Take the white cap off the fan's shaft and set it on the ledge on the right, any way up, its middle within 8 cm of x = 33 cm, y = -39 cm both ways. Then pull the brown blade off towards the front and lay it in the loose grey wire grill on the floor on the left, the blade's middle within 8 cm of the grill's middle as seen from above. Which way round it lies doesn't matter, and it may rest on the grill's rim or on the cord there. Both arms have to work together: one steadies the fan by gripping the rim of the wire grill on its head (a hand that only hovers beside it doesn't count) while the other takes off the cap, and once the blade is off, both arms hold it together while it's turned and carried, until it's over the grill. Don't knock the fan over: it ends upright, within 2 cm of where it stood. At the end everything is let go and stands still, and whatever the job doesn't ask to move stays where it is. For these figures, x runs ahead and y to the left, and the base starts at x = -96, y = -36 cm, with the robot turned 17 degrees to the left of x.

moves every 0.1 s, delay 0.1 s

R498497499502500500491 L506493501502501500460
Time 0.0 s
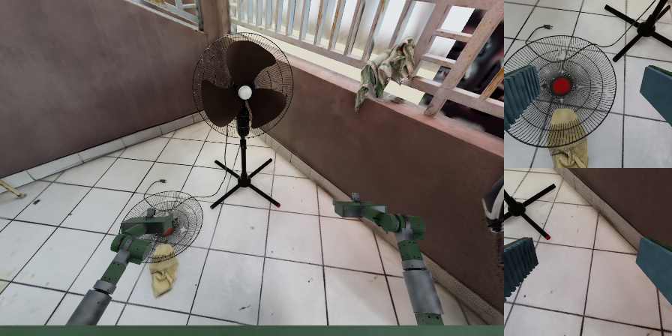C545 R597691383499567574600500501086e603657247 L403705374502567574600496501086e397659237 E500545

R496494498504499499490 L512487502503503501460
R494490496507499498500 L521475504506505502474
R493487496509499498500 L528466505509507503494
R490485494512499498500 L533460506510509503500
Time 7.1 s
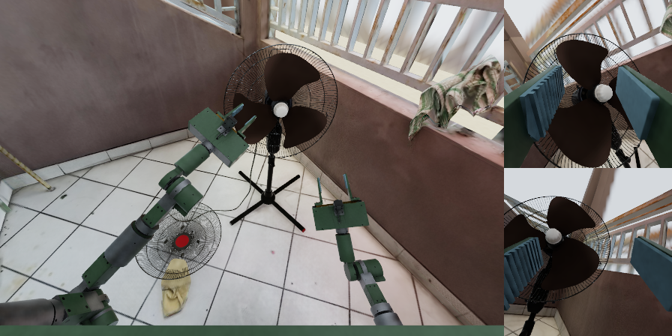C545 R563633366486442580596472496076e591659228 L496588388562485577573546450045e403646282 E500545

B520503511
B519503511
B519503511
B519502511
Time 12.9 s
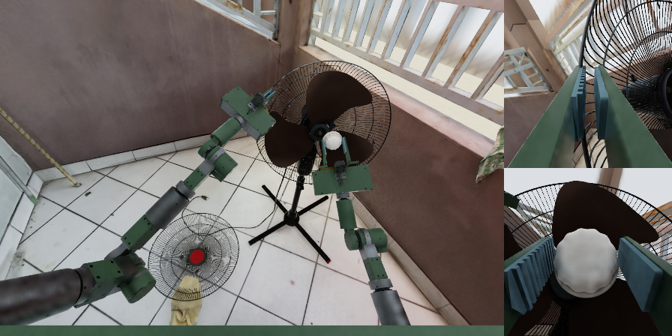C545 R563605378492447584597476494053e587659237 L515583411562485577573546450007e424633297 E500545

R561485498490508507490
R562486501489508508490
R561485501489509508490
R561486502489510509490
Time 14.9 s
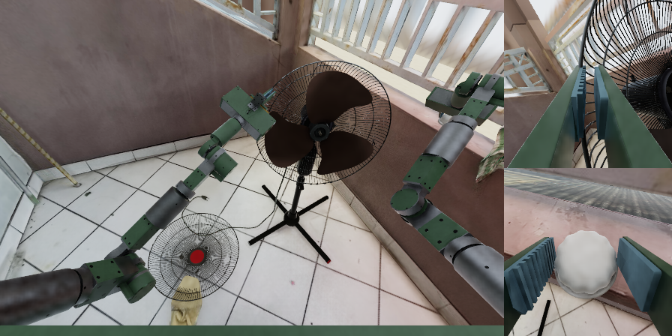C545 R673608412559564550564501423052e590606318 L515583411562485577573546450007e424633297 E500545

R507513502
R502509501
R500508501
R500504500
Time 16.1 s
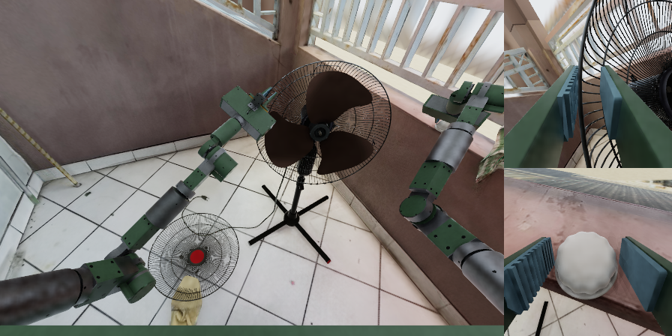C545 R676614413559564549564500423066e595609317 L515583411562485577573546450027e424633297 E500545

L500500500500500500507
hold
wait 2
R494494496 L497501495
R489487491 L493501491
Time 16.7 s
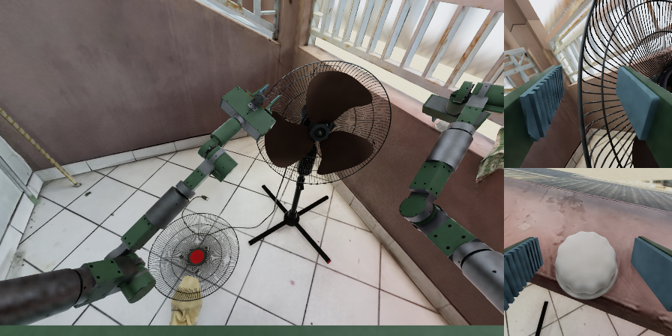C545 R675614413559564549563500423077e595609317 L515583411562485577573546450045e423633296 E500545

R479479483 L488503485
R471473476501499501500 L484505481
R465479464505495503500e484523485 L481508474498501499500
R462486455509492504500e485535476 L479509468496501499500
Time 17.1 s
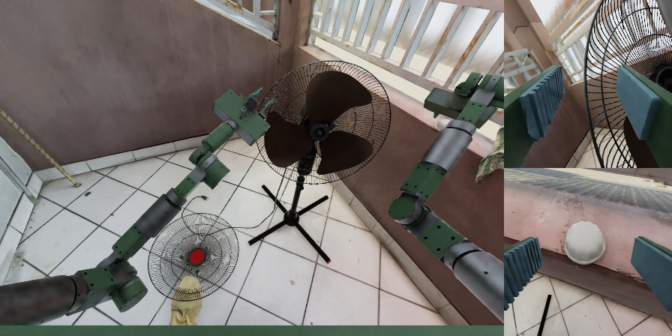C545 R666604404557564551565503424077e588612314 L509583404562485577573546450045e418637293 E500545

R463502450513489506500 L493508474489503497507
R463512450516487508500 L509507481483505494507
R460519452516486509500 L518505489481505494500
R455519455517485509500 L523502494481506494500
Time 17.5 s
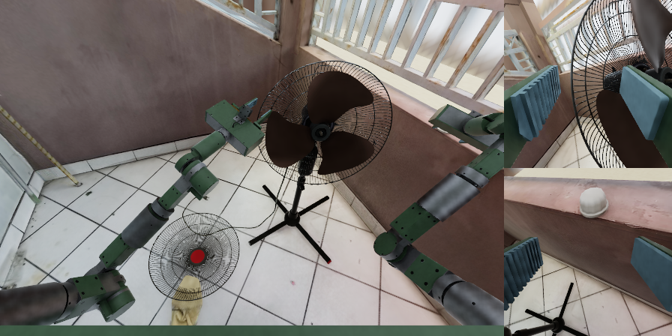C545 R650604384541556572575524439077e580629300 L508587394565495576573532440051e413639291 E500545

R450520462518484509500 L524500496481506493500
R446522468518484510500 L524500496481505493500
R442523477518484510500 L525500495481505494500
R440524483518484510500e473527416 L525500495481506494500
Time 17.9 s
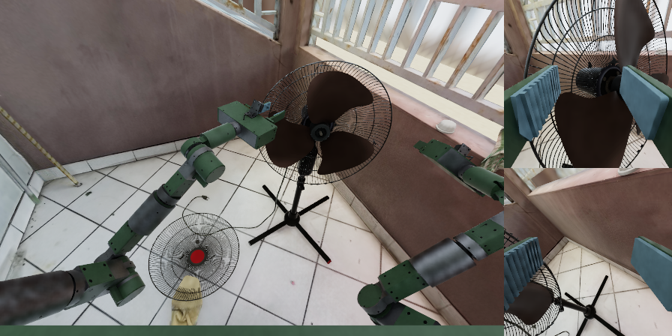C545 R628612369515537592582548468077e568644275 L518588392571510569569505428051e418634297 E500545

R438525490517484510500e480521416 L522500496483505494500e508483516
R439525496516485509500 L520500496484505494500
R438524504516486509500 L517500497487504495500
R438524508515487509500e498505449 L514499498490503496500
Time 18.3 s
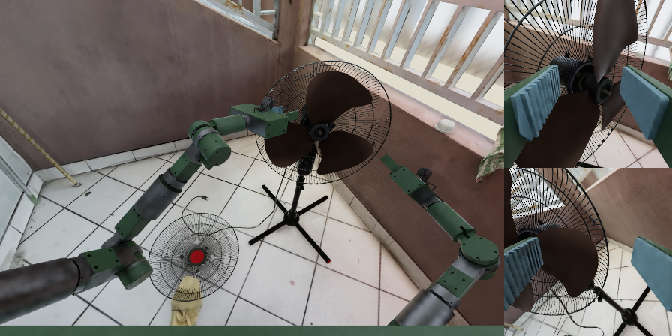C545 R602620367489511599578562502077e558651245 L527589390578519560563481425051e422627303 E500545

R439523511515487509476e509506460 L510500498493502498500
R441524513514487508476 L506499498495501498500e495491509
R441521515514487508490 L503500499497501499500e491493508
R441519515514487508500e499500508
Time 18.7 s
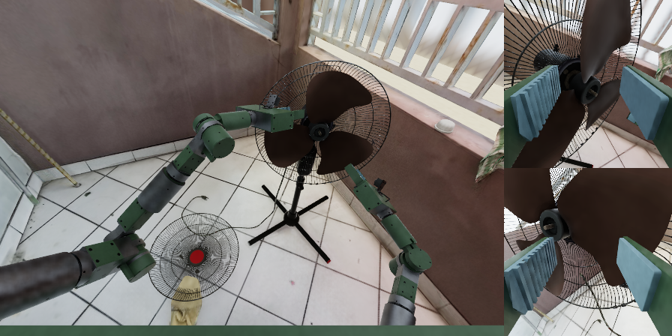C545 R577630372470487595568567531053e557652233 L531589389580522556560470426051e424624305 E500545

R449516513513489508500e503501512
R457514512511491507500
R469508509508494505500
R479505506505496503500 Le492497505
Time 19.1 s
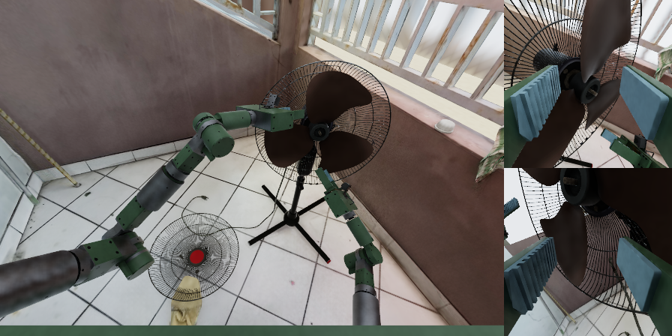C545 R556637377459468585555566552053e556652238 L531589389580522555560470426051e423623306 E500545

R491502503502498501500e507503504 Le492497505
R498500501e508503499
hold
hold
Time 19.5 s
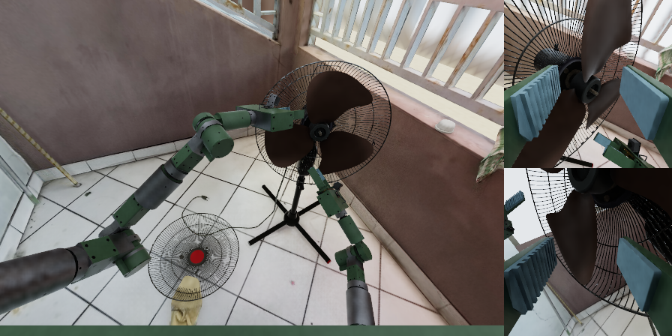C545 R552637378457464583552565555053e557652240 L531589390580523555560471425051e421622307 E500545

hold
R497498506 L506501504
R494495512 L512503508
R489490521 L521505513
R486487528e505499522 L527507517
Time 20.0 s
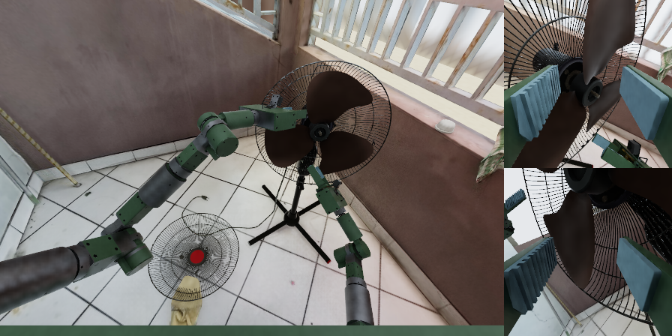C545 R551636382457464583552565555053e557651243 L534590392580523556560470426051e423621308 E500545

R485486530e507499524 L530506518
R486487529 L529506518e514479511
R490489523 L522504514e507481511
R491491518 L517503512
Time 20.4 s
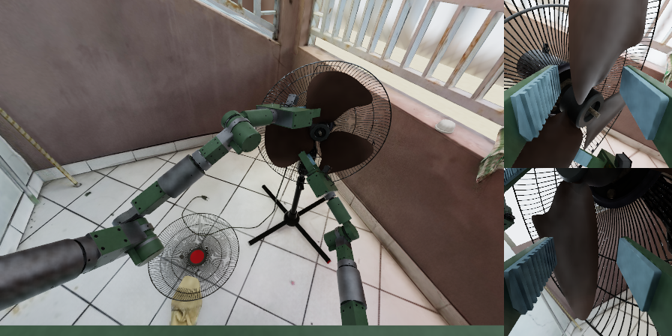C545 R545632393457464583552565555053e557650252 L546593400580523555560470426051e431614311 E500545

R492494513 L513502509
R494494511e507500509 L511501506
R497497506501500500460e508502505 L506501503500500499460e498492506
R500499502501500500460 L502500501500500499460e494495505
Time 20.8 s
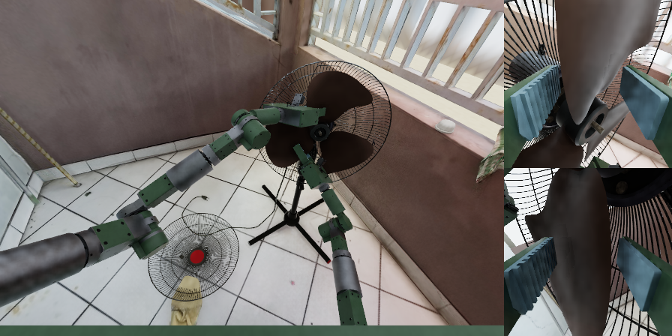C545 R541629399457464583552565555045e558649256 L552595403580523555560470426044e434610313 E500545

R500499500500500500463 L499500501501500501464
R500500500500500499472 L500500500499499500472
R501500500500500500473 L500500500499499499472
R501501501500500500473 L500501500499500499472
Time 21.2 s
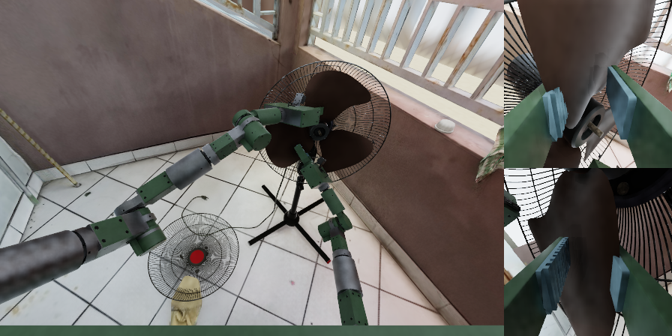C545 R541629398456463582551565556029e559650257 L552594403580522556560471425028e433609314 E500545

hold
hold
hold
hold
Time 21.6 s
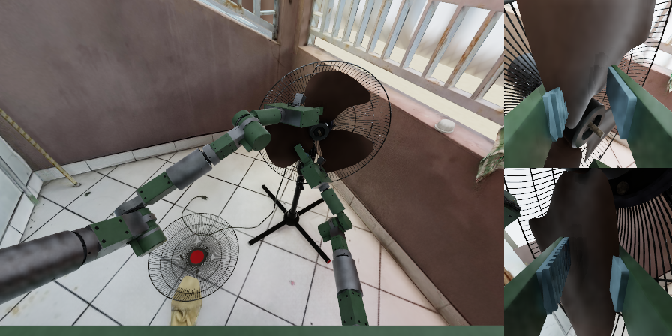C545 R541629399456463582551565556028e559650257 L552595404580522556560472425028e433609314 E500545

R500500499 L500500499
R501500498 L500500498
R500499493 L499498492
R499497488 L499497488e492503501
R499497486 L499497485e491503501
R499498485e505506482 L498497485
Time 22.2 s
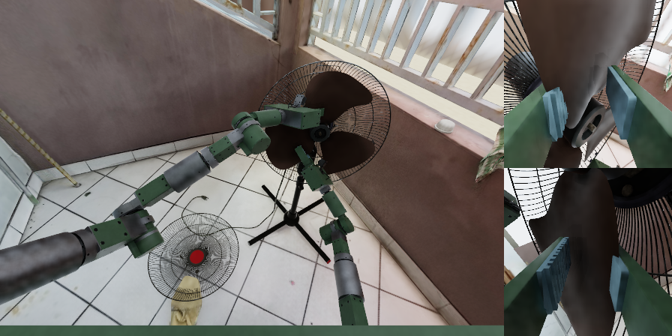C545 R541628395456463582551565556028e559650253 L551594400580522556560471425028e431610313 E500545

R499498484e507507481 L498497484
R499498484 L499496484
R499497485 L499496484
R499498484 L499497484
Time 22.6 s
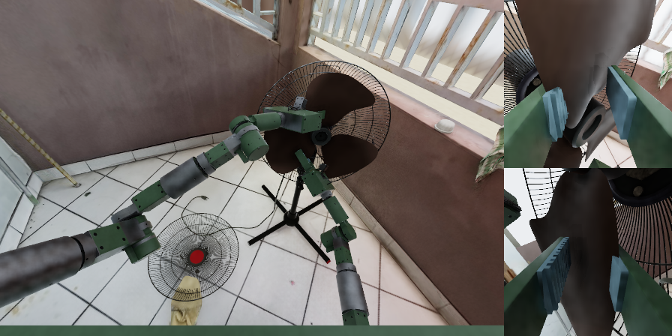C545 R540627388456463582551565556028e560652246 L550592394580522556560471426028e430614312 E500545

R499498484 L498497484
R499497485e506504482 L498496484
R498497478e507505475 L497496478
R497497471499500499490 L496496472
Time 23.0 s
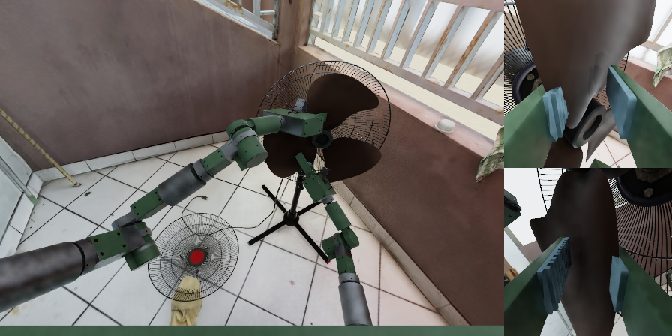C545 R539625381456463582551565557028e560653238 L549590386580522556560472425028e429618309 E500545

R492502458496498498490 L489503464495497498490
R488508448493496496490 L483507458492495497490
R482522447487492494490 L473524464486491494490
R478534449482488491490 L465536472482488492490
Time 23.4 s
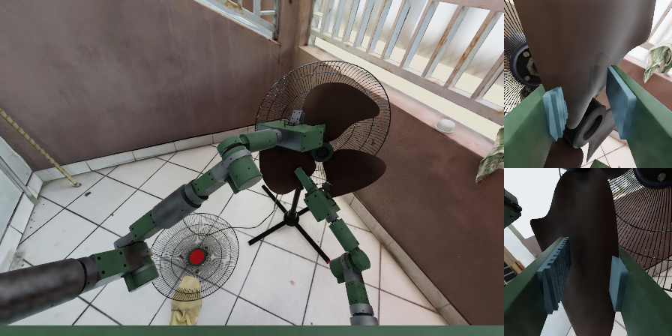C545 R535626363450471582550568554028e566655221 L543592372577524559563464431028e429628300 E500545

R477538451481486490490 L460545476479486491490
R478538453481486489490 L459547477479486491490
R479536455481486489490 L459548477479486491490
R480535457482486489490 L460548477480486491490
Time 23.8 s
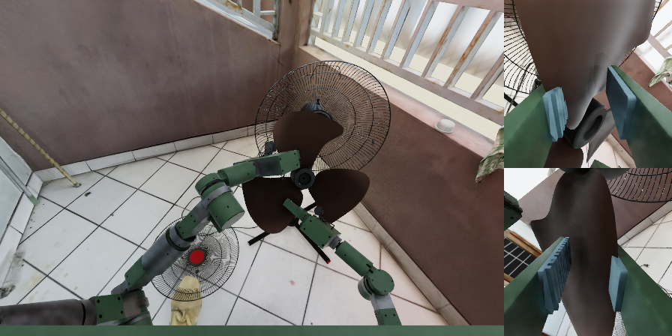C545 R525641342432502574548577542027e584656208 L526610362568533565568439459028e429644279 E500545

R480531459483486489490 L461548476480486491490
R481529460483486490490 L461548475480486491490
R481529465483488491490 L461549477481487492490e487517452
R480529470483488491490 L462550479481488492490e482513458
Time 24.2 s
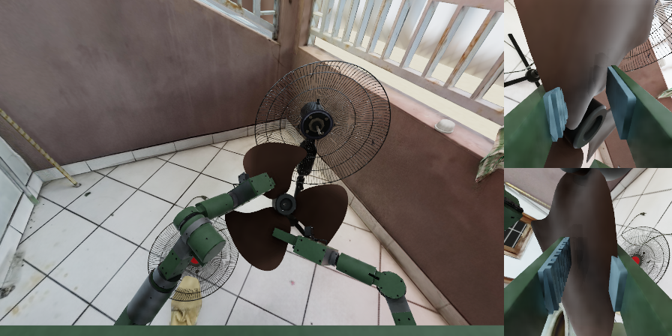C545 R516654325421529554551581530027e590656208 L510630352559544567564423493028e427654255 E500545

R478531478483490491490e498505525 L462552485481490492490
R477532485483491492490 L463553491482492493490
R476534495485493493490 L466554499483494494490
R474534502486495494490 L467555506484496495490
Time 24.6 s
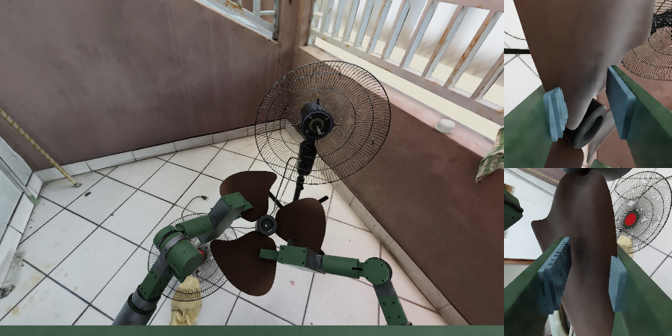C545 R507667316419550532556581516027e588658218 L493653347556556562554419523028e419658242 E500545

R473536510487498494490 L469555514485498495490
R473536517489500495490 L471553521487500496490
R473536524490502496490 L474551528489503496490
R473536528491503496490 L477549533490504496490
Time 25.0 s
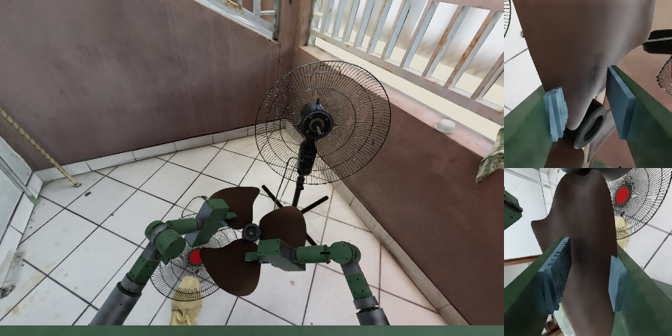C545 R495683320423561519562579500027e579658230 L481676353559563550549423540027e407658246 E500545

R474536533492505497490 L479546538491505497490e476489543
R474533536494506498490 L482544539492506498490
R477530534496506497490 L486535538494506498490
R481525531497505498490 L489528535496506498490
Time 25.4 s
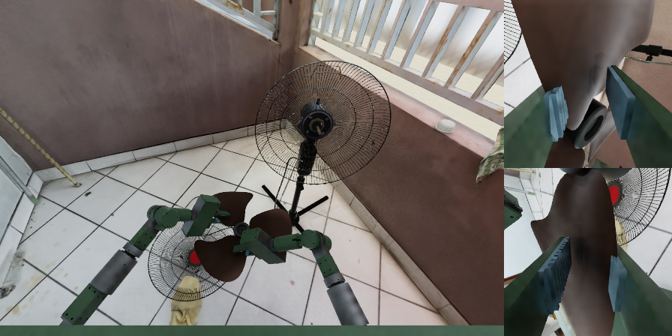C545 R485698334427566517565575485027e569656244 L473696368565566537550426545027e397654263 E500545

R487518522498503499490 L493521525497504498490
R491511515499502499490 L496513516497502498490
R496505507 L499505508
R499501503 L500500503
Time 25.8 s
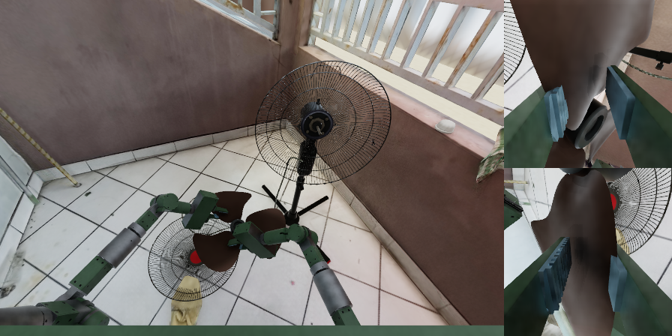C545 R480705342429568519565573478027e564653251 L470705377568567530551427545027e395648276 E500545

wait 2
B503503506
B506506512
B508508516
B510509519
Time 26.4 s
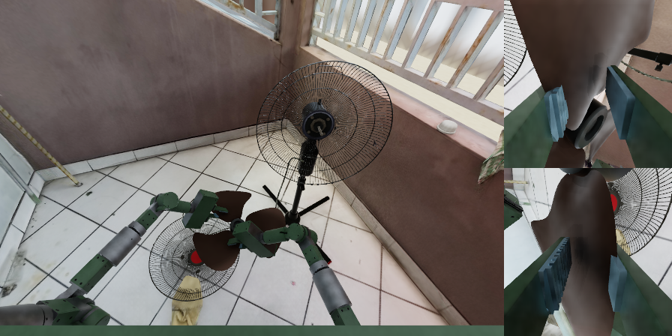C545 R480705342429568519565573478027e564653252 L470705378568567530551427545027e395648277 E500545

B511509520
B511509521
B511510521
B511510521
